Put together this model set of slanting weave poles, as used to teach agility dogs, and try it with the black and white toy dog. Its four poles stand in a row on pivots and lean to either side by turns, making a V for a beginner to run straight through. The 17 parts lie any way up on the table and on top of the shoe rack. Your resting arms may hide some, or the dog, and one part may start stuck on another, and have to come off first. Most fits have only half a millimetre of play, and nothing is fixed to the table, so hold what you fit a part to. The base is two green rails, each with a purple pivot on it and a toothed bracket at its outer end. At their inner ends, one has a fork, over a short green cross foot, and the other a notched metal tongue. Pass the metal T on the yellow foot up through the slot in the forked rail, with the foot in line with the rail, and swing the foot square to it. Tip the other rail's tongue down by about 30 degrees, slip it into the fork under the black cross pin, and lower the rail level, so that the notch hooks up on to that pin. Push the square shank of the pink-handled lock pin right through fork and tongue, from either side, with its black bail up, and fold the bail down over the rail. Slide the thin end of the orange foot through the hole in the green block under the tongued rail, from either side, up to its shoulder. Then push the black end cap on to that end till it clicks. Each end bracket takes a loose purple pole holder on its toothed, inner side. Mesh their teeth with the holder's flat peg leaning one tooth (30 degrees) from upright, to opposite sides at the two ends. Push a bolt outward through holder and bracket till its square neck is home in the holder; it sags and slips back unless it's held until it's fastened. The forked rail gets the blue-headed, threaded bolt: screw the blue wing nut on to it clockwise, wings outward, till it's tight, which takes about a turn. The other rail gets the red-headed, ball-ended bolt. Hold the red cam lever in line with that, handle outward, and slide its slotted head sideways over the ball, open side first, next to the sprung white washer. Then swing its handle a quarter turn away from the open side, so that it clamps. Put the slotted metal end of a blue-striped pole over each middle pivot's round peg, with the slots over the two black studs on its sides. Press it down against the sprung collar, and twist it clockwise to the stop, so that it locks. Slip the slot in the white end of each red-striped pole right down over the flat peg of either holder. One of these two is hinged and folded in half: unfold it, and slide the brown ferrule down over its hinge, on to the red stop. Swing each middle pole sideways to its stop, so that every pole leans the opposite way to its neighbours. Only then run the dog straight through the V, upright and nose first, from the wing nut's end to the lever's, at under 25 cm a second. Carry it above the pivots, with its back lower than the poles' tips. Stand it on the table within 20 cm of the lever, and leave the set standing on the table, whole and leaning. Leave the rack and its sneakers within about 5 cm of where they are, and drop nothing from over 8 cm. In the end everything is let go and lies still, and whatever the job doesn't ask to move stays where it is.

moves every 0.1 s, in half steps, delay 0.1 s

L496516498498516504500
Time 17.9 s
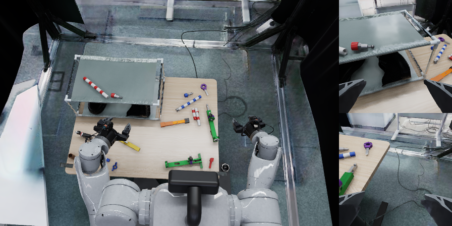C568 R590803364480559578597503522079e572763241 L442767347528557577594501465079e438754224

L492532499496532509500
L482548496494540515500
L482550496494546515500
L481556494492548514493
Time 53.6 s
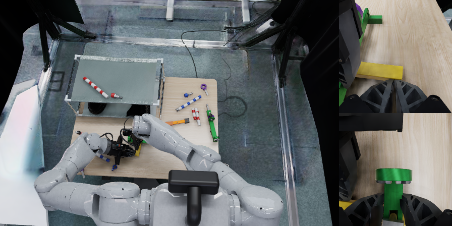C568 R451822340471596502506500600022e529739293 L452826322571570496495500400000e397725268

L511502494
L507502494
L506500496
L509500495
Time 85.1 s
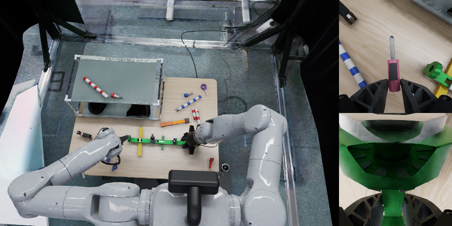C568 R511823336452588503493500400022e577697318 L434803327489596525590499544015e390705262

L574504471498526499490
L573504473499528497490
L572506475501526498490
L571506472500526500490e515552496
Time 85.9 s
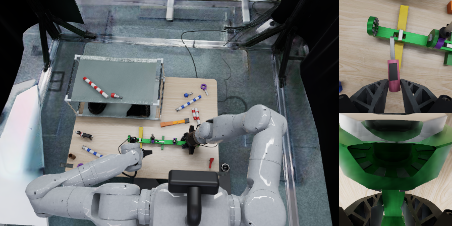C568 R511823336452588503493500400022e577697318 L462805317499596528600499509015e396722263

L572506475500526500490
L571518483501524498490
L568530488501520498490
L559536491500518500490
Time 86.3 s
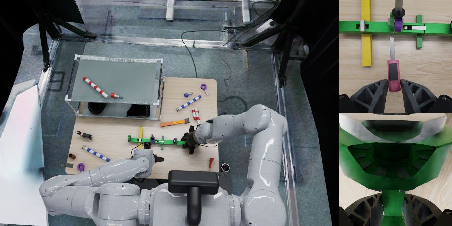C568 R511823336452588503493500400022e577697318 L476809313504596528600498492015e401732264

L539522495500512500490
L519526506
L511532514
L510534513
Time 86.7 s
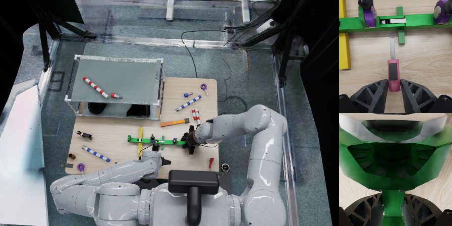C568 R511823336452588503493500400022e577697318 L482814313506596528599498487015e406738266

L510526511
L507520509
L506516507
L504514506
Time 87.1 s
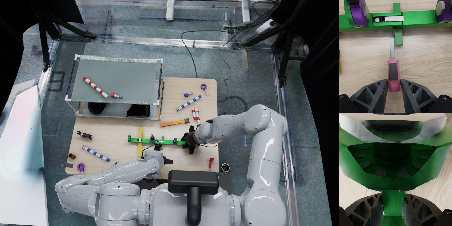C568 R511823336452588503493500400022e577697318 L484819314506596528599498487015e409741266

L504512506
L503510508
L503510508
L504510506
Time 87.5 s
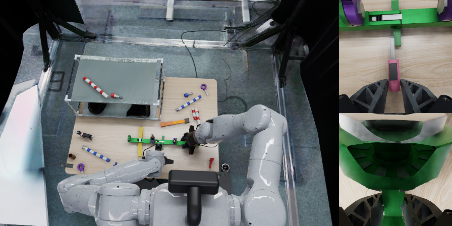C568 R511823336452588503493500400022e577697318 L485821315506596528599498487014e410742267

L502508505
L500504504
L500502504
hold
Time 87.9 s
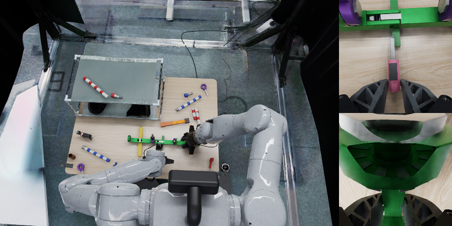C568 R511823336452588503493500400022e577697318 L485822315506596528599498487014e410743267

hold
hold
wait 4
L500500504
L500502509
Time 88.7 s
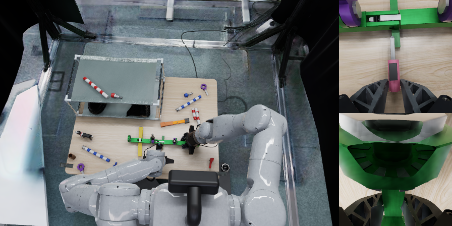C568 R511823336452588503493500400022e577697318 L485822316506596528599498486014e411743267

L500502509
L502502510
L502502510502500501490
L502500510
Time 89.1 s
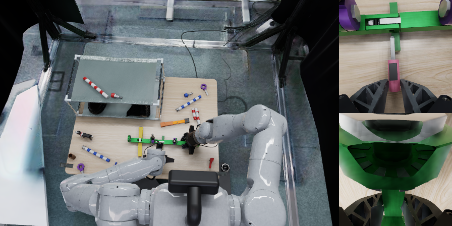C568 R511823336452588503493500400022e577697318 L486823317505596528599499486014e411744268

L500500504
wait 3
L498500499500498500490
L498502499
hold
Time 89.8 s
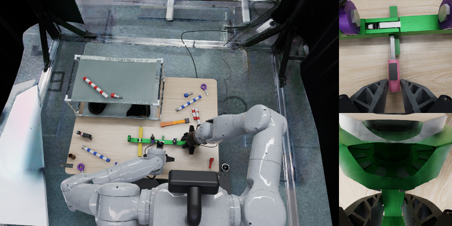C568 R511823336452588503493500400022e577697318 L486823318505596529599499487014e412744268

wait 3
L501500503500498500490
L501500507
L501498512
L501498513
L501498512
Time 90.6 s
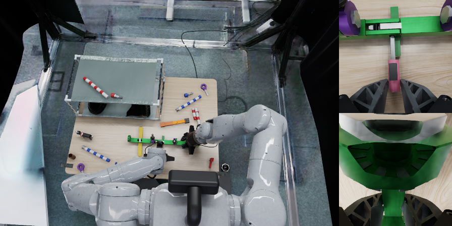C568 R511823336452588503493500400022e577697318 L486823319505596529599499488014e412744268

L501498512
L499500513
L500500515
L500498511
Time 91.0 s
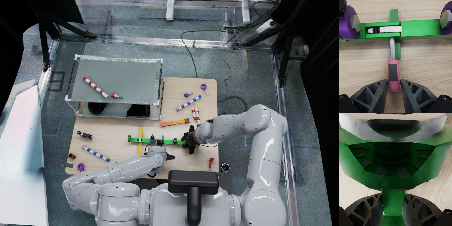C568 R511823336452588504493500400022e577697318 L486823320505596528599499487014e413745269

L499498508
L499498506
L499498506
L499496506
L499496506
L499496506
L499496506
L499496506
L499498506
L500498504
L500498504
L500498504
L500498500500498500490
L500498496
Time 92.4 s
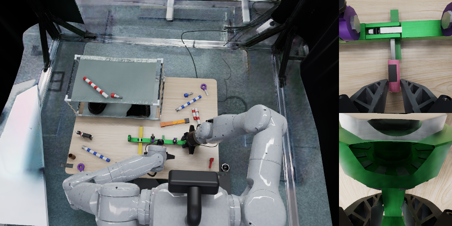C568 R511823336452588504493500400022e577697318 L486823321505596528599499488014e413745269

L500498491
L499498488502498501490
L499498487
L500500485499500502490
